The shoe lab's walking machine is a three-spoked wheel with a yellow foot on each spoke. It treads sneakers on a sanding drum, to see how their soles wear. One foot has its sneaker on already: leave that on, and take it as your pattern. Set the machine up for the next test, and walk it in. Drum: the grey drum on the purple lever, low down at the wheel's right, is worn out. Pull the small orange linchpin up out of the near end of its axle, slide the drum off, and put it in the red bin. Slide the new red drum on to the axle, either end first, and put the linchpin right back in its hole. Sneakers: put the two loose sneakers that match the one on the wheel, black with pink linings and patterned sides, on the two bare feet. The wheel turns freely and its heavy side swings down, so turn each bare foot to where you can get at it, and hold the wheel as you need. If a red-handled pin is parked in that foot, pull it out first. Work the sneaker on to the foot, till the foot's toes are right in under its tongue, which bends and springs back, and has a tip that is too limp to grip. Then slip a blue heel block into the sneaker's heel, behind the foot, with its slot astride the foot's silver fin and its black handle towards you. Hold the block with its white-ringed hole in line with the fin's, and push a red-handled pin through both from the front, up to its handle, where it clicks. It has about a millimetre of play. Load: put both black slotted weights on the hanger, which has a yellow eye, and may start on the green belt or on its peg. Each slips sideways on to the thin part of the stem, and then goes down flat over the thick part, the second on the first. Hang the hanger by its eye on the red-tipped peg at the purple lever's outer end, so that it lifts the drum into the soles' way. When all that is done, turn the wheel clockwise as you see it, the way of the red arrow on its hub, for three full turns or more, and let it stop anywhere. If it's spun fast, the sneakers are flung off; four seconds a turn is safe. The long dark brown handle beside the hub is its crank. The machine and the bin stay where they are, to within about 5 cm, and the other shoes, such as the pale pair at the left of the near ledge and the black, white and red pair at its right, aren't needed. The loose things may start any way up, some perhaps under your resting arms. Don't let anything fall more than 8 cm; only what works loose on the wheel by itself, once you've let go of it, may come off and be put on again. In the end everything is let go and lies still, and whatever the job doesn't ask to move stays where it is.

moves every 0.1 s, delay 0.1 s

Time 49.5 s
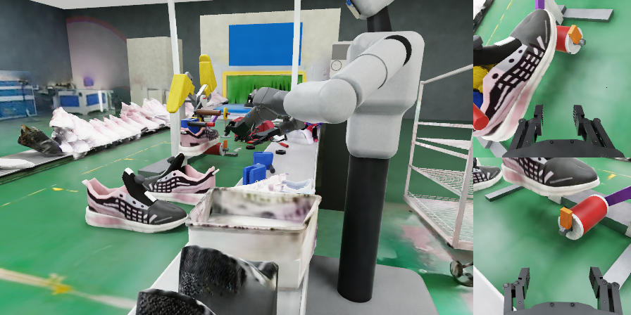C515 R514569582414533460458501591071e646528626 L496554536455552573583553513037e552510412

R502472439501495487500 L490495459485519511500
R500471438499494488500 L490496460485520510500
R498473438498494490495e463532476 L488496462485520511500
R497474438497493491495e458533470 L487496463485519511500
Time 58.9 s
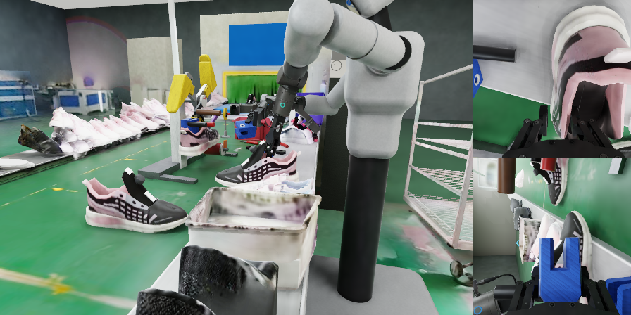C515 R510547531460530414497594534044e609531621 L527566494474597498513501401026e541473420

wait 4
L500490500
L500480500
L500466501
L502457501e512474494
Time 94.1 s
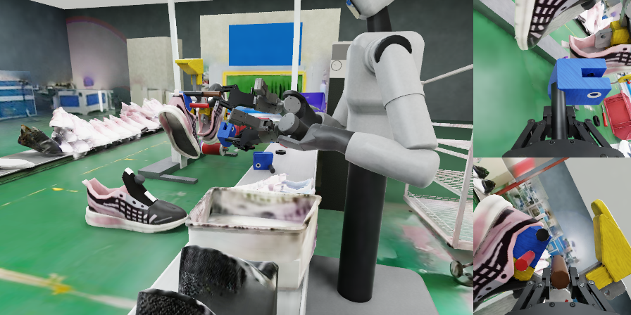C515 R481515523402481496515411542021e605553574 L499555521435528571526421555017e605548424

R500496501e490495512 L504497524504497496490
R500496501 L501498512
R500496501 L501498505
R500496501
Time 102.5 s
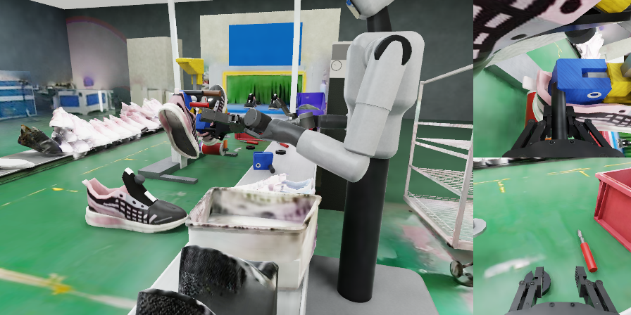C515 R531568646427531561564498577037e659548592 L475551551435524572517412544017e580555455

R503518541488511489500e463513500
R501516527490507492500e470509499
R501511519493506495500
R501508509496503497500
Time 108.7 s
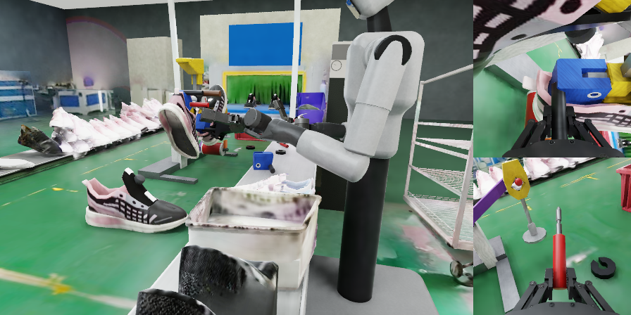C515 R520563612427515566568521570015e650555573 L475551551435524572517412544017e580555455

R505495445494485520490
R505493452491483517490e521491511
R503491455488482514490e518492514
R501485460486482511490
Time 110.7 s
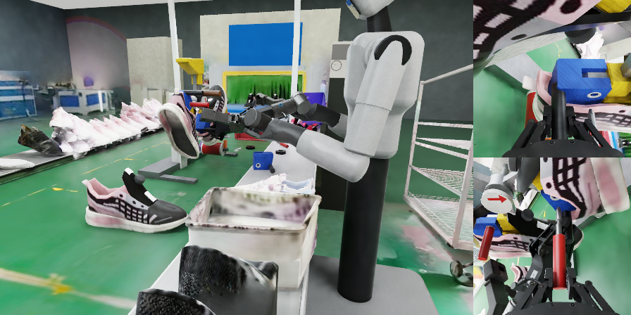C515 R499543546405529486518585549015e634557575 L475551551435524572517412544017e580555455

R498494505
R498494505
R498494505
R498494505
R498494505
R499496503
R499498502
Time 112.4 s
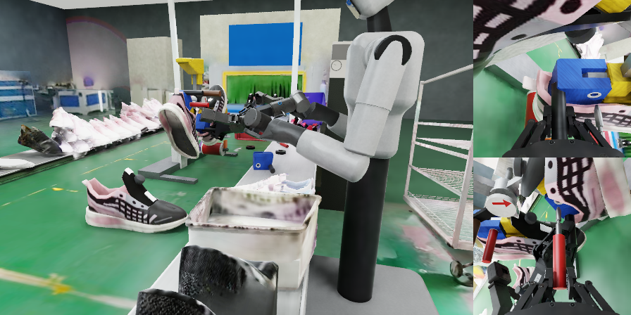C515 R498542547405528484517585549015e632557576 L475551551435524572517412544017e580555455

R490501506e489498515
R490502504e488498515
R491501503
R490501503 Le496498494
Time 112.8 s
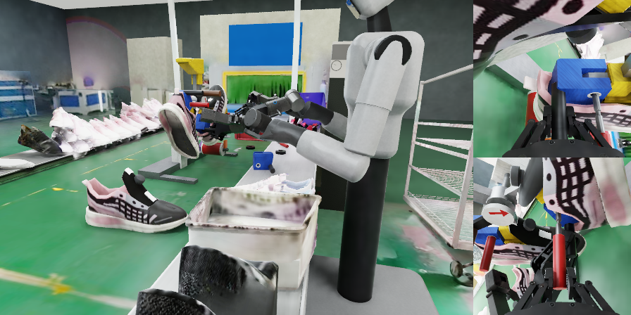C515 R494542549406529483517585549015e627557580 L475551551435524572517412544017e580555454

R488501504 Le496498494
R487500505
R487499505e487497508
R487499505e486497510
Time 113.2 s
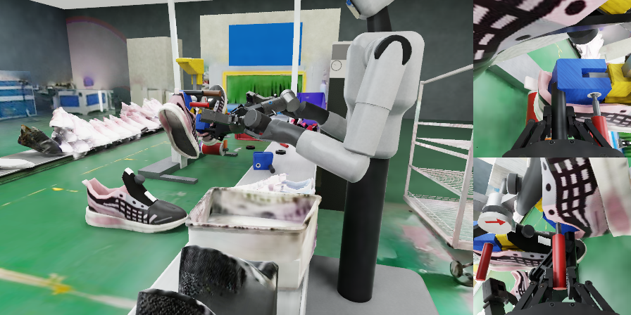C515 R490542550406529483517585549015e623556581 L475551551435524572517412544017e579555453

R487500505
R487500505
R487500505
R492500503
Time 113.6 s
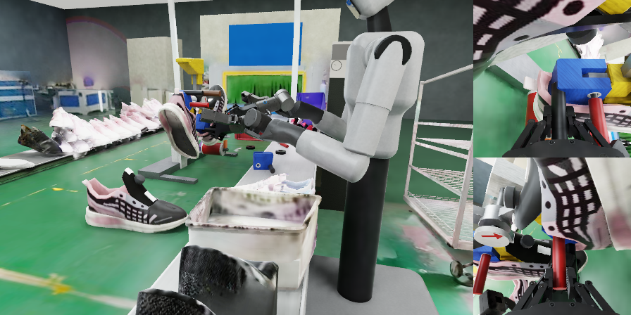C515 R485542552406529483517585550015e619555583 L475551551435524572517412544017e579555453

R497500501
R498500501
R498500501
R498500501
R498500501
R498500501
R498500501
R498500501
R498500501
R498500501
R498500501
R498500501
R498500501500500500514 L500500500500500500514
R498500501500500500511 L500500500500500500511
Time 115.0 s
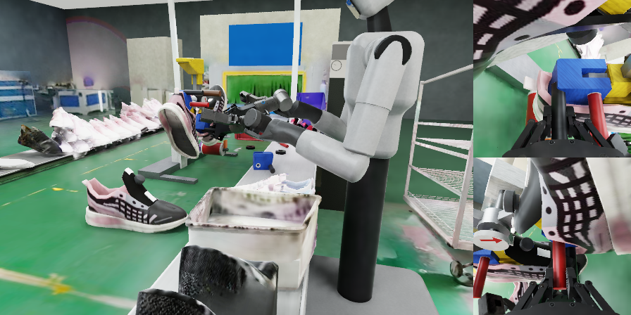C515 R484542552406529483517585550016e618555583 L475551551435524572517412544018e579555453

R499500501500500500508 L500499500501500500509
hold
hold
hold
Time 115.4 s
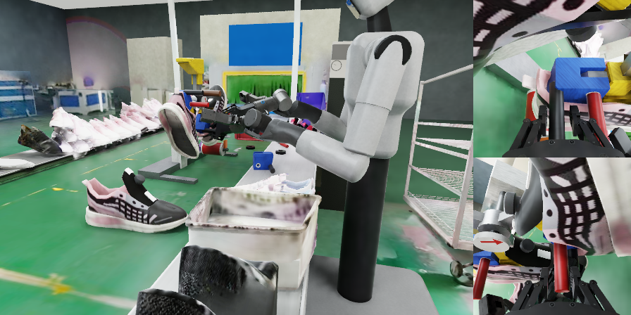C515 R483542553406529483517585550025e618555583 L476551551435524573517412544027e580555452

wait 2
R509498502 L506498492
R519495503 L513495484
R530492506 L520493475
R537490506 L524491470
R534489505504496498500 L519496461494500499500
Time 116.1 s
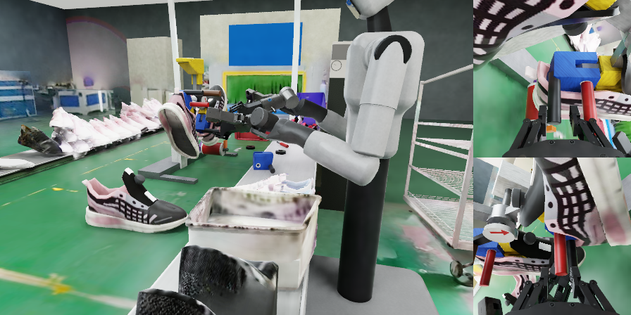C515 R492539554406529483517585550025e623555585 L482549544435523573516411543027e584555447

R529489503508491496500 L513500453490500498500
R519489502514487494511 L502502445486500498500
R512490499517483492511 L495506441483500498500
R505493495518482490515 L484501440483499498500
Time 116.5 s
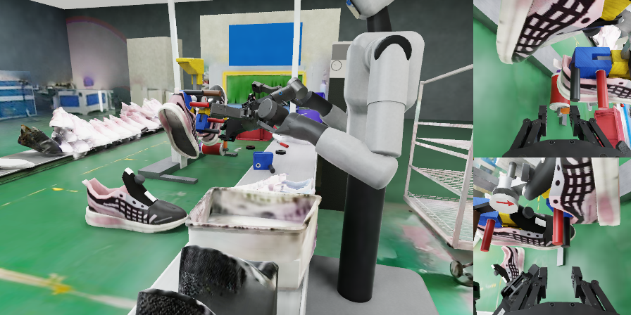C515 R503537554413541472515575564031e625553593 L486550525437537569513418556027e588552434

R501499492518484489510 L479498441484500497500
R498506485517484488514 L470493444485501497500
R497511481517483487510 L464493445485501497500
R499514477519484488515e451456532 L459493447485501498500
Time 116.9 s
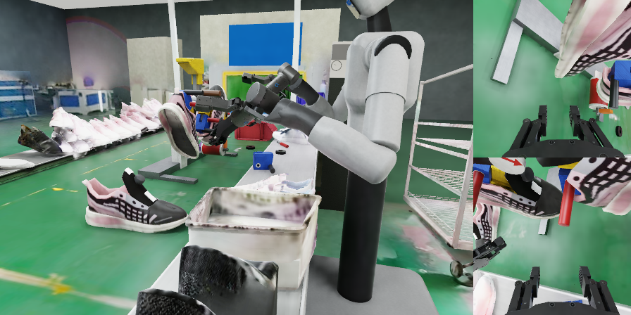C515 R505538549431563465507555583049e607544602 L478551502442556560509432573027e580544423

R501516474520485489511e450436543 L457494449485500498500
R511524476524487492508 L455497453485501498505
R518527475525489496500 L454500456485501499505e463464490
R531534476522494501500e472448512 L453505457483501499500e464463494
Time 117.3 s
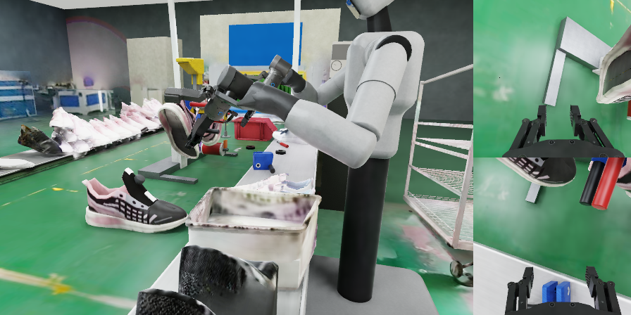C515 R507546538447580474495528596062e589524613 L462551482446569548509448585030e565533419

R538537482520498506500e474447507 L453509457481501499500
R539537488514500507500 L454509459481501500500
R533532493510502508500 L456509461482502500500e468467511
R525526495507502505500e475461486 L460502460482503499500e469459508
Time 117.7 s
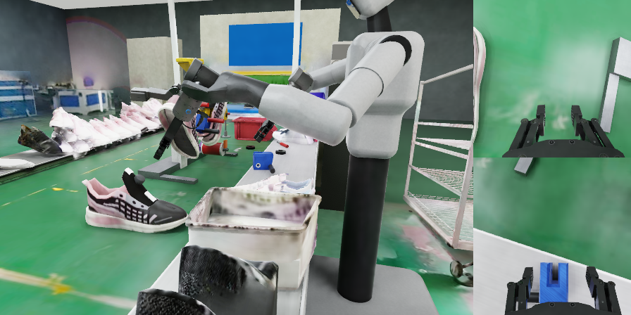C515 R521559531440579492495506600063e579506615 L443556465448580529510473596031e551521421

R517517498506500503500e478464483 L462494451481502498500
R507508501503500502500 L469484456486502498500
R503503501 L476480465490503498500
Re493481494 L483482473493502499500
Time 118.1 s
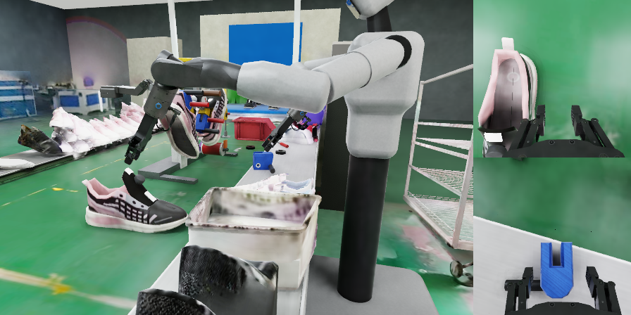C515 R526565530437577497496501600063e572494610 L430554448452587513515494599031e540505425

Re492475492 L487486480495500500500
R499499502 L493493490497500500500
L498497497e499491500
hold
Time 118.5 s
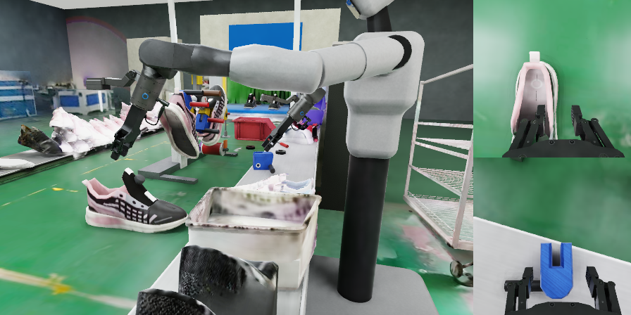C515 R526565530436577497496501600063e570489608 L426550442453588509516499599031e537497428

L499498495
L499497497
L499498498
hold
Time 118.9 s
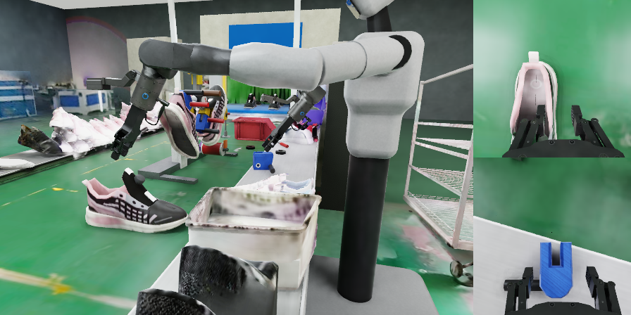C515 R526565530436577497496500600063e570489608 L426550441453588508516500599031e537496427

hold
L500499499
L500498499
L500499499
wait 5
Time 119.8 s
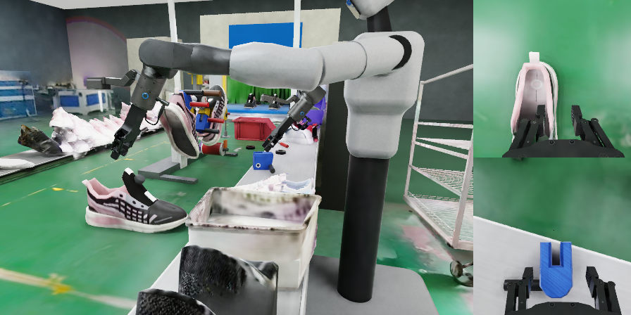C515 R526565530436577497496500600063e570489608 L426550441453588508516500599031e537496427

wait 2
R504507498 L500508499
R508513496 L501516499
R504522497e492498487 L502527498
R496525499e491496485 L503532498501500500500
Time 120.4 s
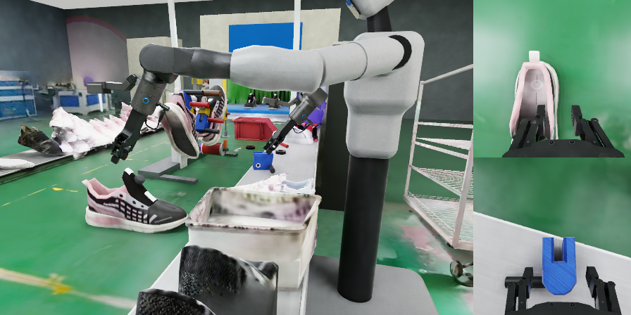C515 R528568528436577496496501600063e569490607 L426554441452587508516500599031e537497427

R490519503 L505533498
R492515502 L505530498
R496509501501501500460 L505525499e503504497
R499504501501501500460e495488491 L506523500e503503496
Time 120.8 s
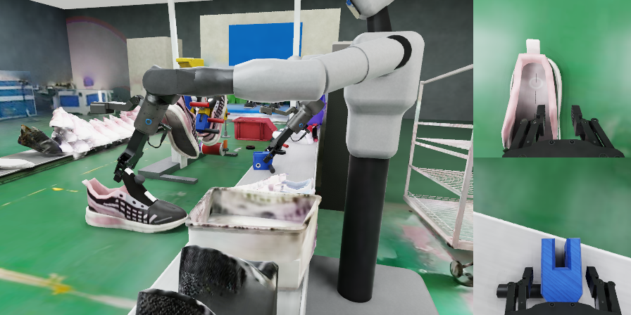C515 R526575528436577497496500600057e567489603 L427566441452587509516499599031e539502426

R500501500500500500460e494484491 L506517495
R500500501500499500460 L505513499
R500500501500500500460 L502507500500501499469
R500500501500500500460 L501503500500501499469
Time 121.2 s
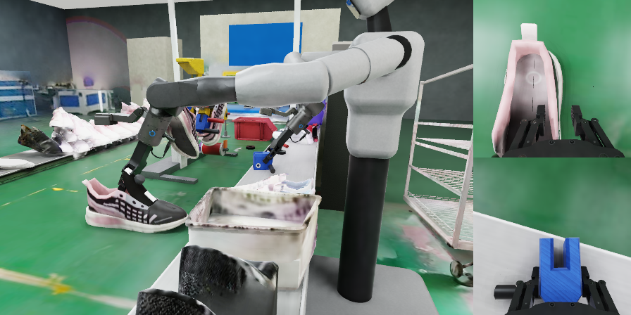C515 R526576528436577497496500600044e565486601 L429572440452587509516499599025e540503425

L499500500500500500482
hold
hold
hold
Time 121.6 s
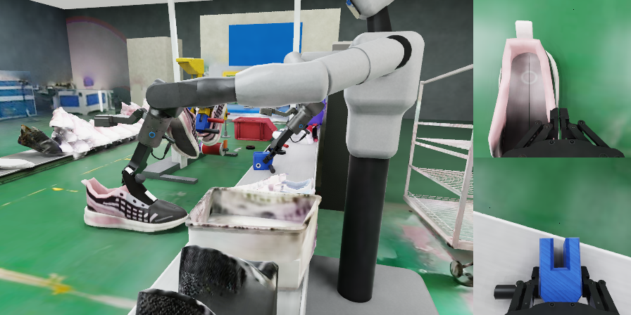C515 R526576528436577497496500600044e566485601 L429572440453588509517499599003e540503425

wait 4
R499490500 L500491501
R499480500 L500482501
R493474499492503497490 L502473505500505501498
R489475500485505493490 L506469508499510502498
R484477504480507492490 L513473517498518502498
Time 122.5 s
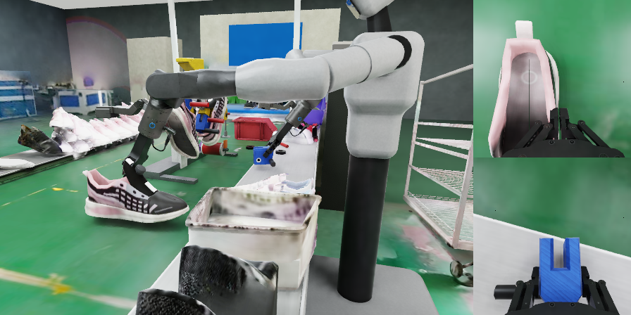C515 R525570529440580493498507600044e569483606 L430565442453588511522499598003e540500423

R483480504477508491490 L518478524498524502498
R484483508475509492490e539533541 L524482525497526502498
R486484509474509495490e543541538 L528484523497527502498
R491487511472509496490 L534486522496527502498
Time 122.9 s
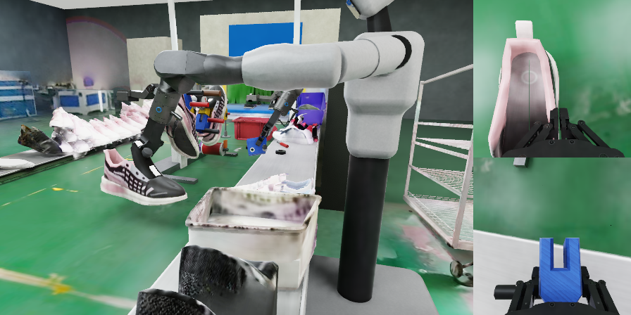C515 R520562531449581472511539592044e582489622 L439557452457587525554503584003e544494415

R493486512472508498490 L538488520495526501498
R496488518473507500490e553529523 L542490520495526500498
R499490520474507502490e555531519 L544491519496526501498
R503493524473507504490 L547492519496527500498
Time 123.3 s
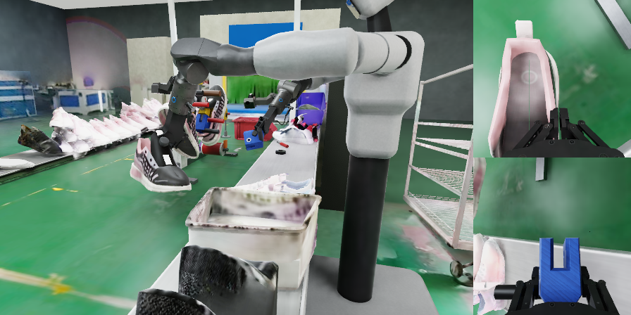C515 R518556536447565446519571567044e602499634 L455553462468588534582508557003e550489409

R506494525473505506490 L549494519496527500498
R510499528475504507490 L549494522497526500498
R512500528476504509490e540512502 L550496521497526499498
R514504524480504509490e530514499 L550496523497527499498
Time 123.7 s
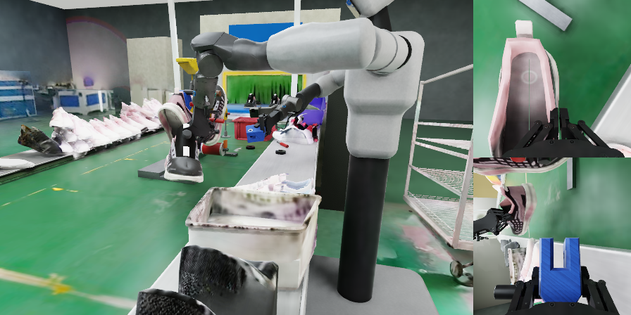C515 R520552545438534429513594533044e621504638 L475551471483590539598510520003e555486404

R512505520483504509490 L550497523498527499499
R508503513488502507490 L549498524499527499498
R506505509492501503490 L548499524499526499498
R503502504496501501490 L547500525499527499498
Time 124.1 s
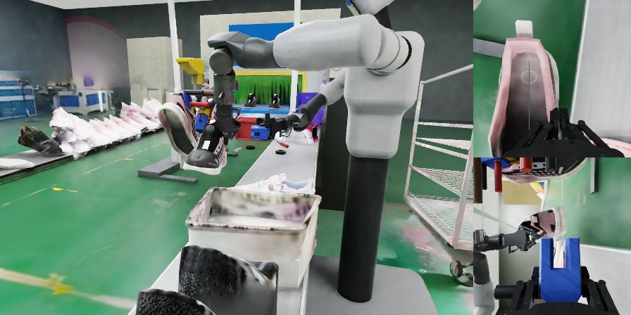C515 R525553552433510427503599511044e629508638 L496550481501592540598508480003e556485403

R501502500 L546501526500527498498
Re504506498 L545503525500527497498
Re505507498 L544505523499527497498
R499498499 L544508520499527497498e484492515
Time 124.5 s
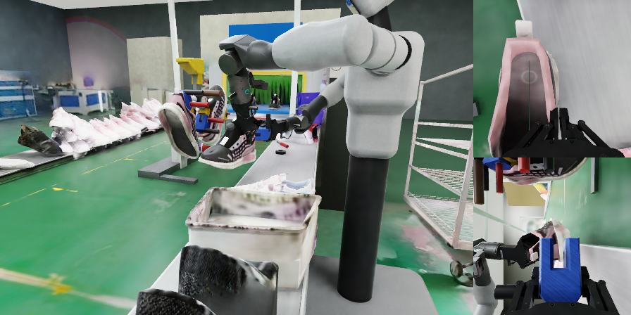C515 R525554553432509427503600509044e630509637 L514551492519591536582506444003e552485406

R499498499 L545510518499527496498e483490517
L543511513498527495498
L544512511498527494498
L539512507498523495498
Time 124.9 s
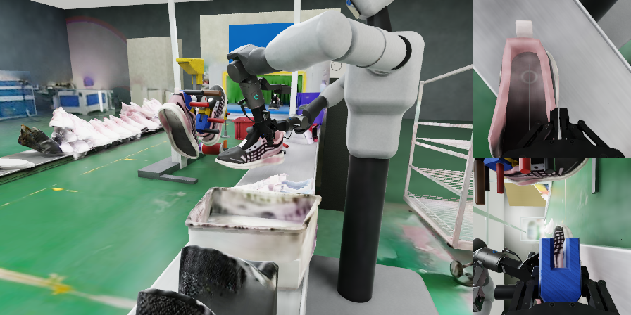C515 R525554553432508427502600509044e630510637 L533555499537590524554500416003e545482413

L533511504497520495498
L523508502497514496498e488487520
L515506501498509498498
Re504505498 L506503500499504500498
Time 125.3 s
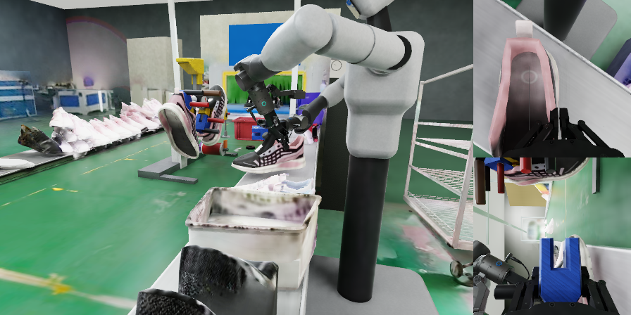C515 R525554553432508427502600509044e630510637 L545559501547587511531495405003e540478422

Re504505498 L503501500e499495503
hold
hold
hold
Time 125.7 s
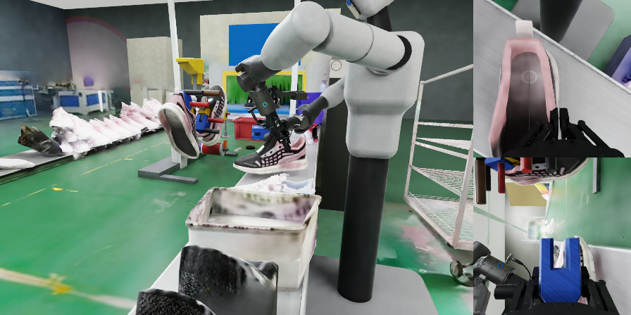C515 R525554553432508427502600508044e631511637 L546560501547588509529494404003e539477423

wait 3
L499507500
L498515500
L499516499
L500512499499500501498e497488509
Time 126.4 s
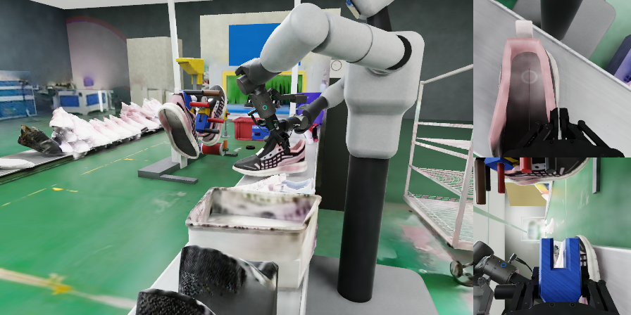C515 R525554553432508427502600509044e631511637 L546563501547588510529495404003e538477424

L499507499e498486508
L498501497
hold
hold
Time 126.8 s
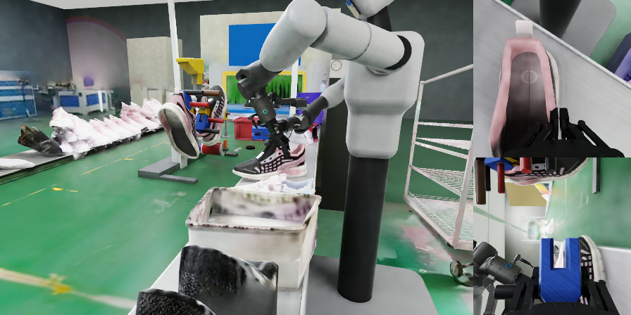C515 R525554553432508427502600509044e631511637 L546565501546588509529494404003e538474426

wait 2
L499500500500500500524
L499500500500500500524
L500501500500500500518
hold
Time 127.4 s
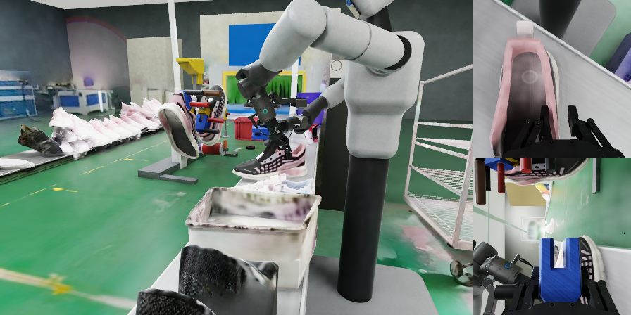C515 R525554553432508427502600509044e631511637 L546565501546588509529494404024e538474426

hold
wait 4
L500490501500499505500
L501479502501499510500
L502464502500499517500
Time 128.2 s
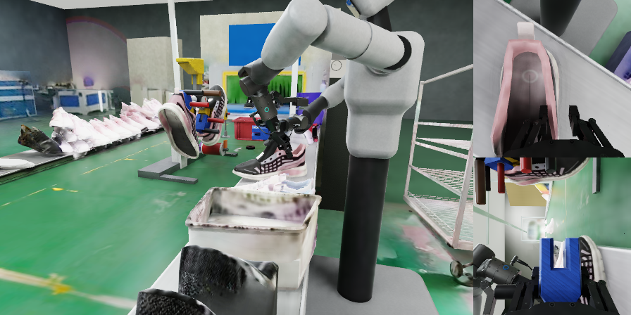C515 R525554553432508427502600509044e631511637 L546563501542590509530495405026e539472425

L502457502497499522500e518458493
L501462505501508519500e515459500
L498472506503516515500
L496483508506521510500
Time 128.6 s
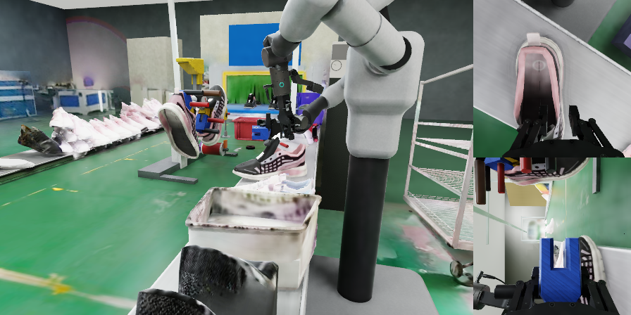C515 R525554553432508427502600509044e631511637 L546549503518598507524503403026e544460422

L495488510509526507500
Re504505498 L492490510509526505505e505493498
Re505506497 L490490510508526505505e504492500
L486490509508526506505
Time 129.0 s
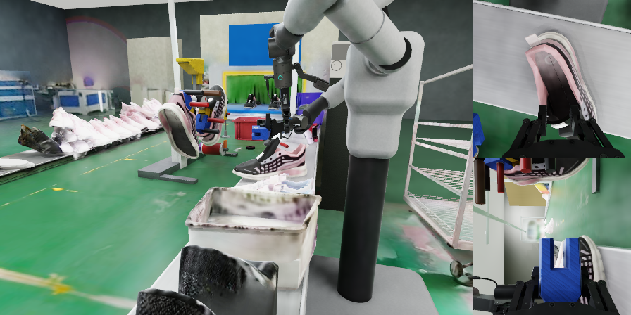C515 R525554553432508427502600509044e632512636 L544544507512598514486516402029e546457421

L487490509509526505500
L488491509510525505500
L490491510510524506500
L492491510511524507500
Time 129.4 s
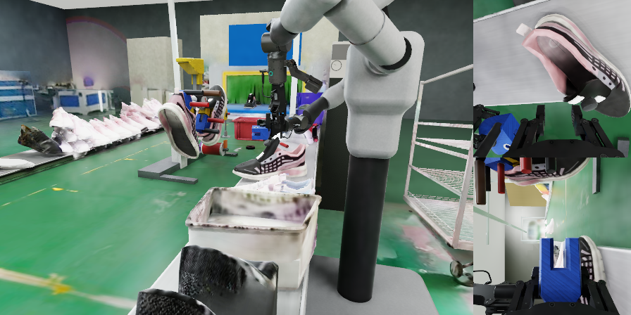C515 R525554553432508427502600509044e633513636 L538540511510597522447524419032e546459420

L493492510511524508500
R499502492 L495494509512523509500
R498505484 L496494510513522510500
R498507474e496522490 L499496510513522511500
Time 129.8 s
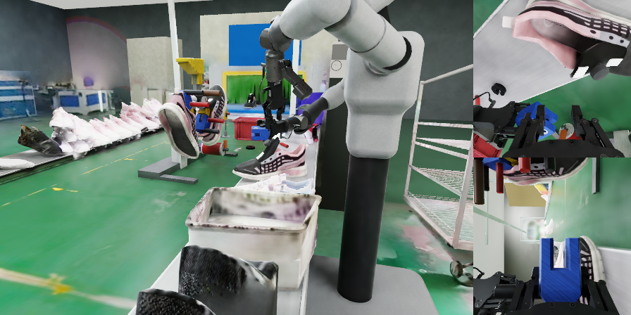C515 R524554551432508427502600509044e632514635 L534537515506594535418525448032e546468416

R498509468e495526487 L500497510513521511500
R497505471 L500498509512521511500
R496504475 L497499509512521512500
R498504482 L494499508511520512500e509504490
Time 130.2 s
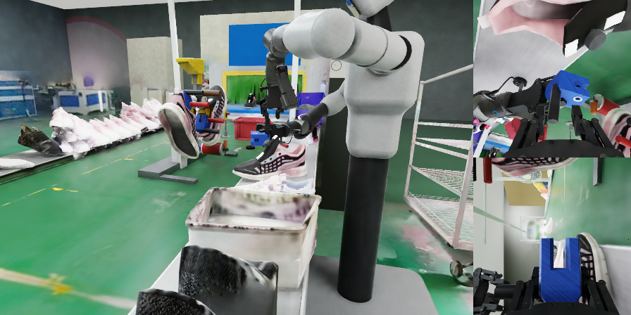C515 R523557540432508427502600509044e629522631 L532536519502587549403514479032e548481411

R500504487 L492500506509520511500e508494492
R500503495 L493501502505515508500
R501502498 L493500501503508504500
Re504504497 L495499500502503502500
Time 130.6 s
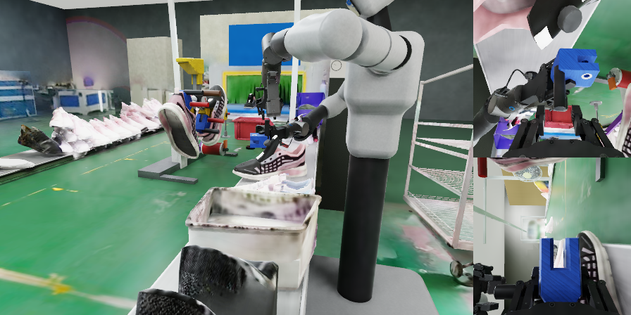C515 R523558535432508427502600508044e628525629 L530536522504581558400502505032e550482408

Re504504497 L497500499
hold
hold
hold
